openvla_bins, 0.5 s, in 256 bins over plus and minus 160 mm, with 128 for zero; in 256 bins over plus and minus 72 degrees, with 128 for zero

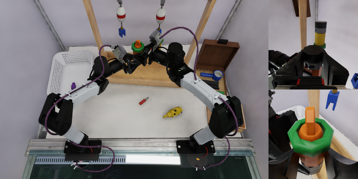R 16 -181 808, -85 -46 25, 52 -75 41, 44. L 13 -153 851, 86 -49 13, -49 -75 45, 46. Camera 948, -2 -50 -87

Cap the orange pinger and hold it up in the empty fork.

122 134 125 128 136 142 85 134 135 124 128 120 115 92
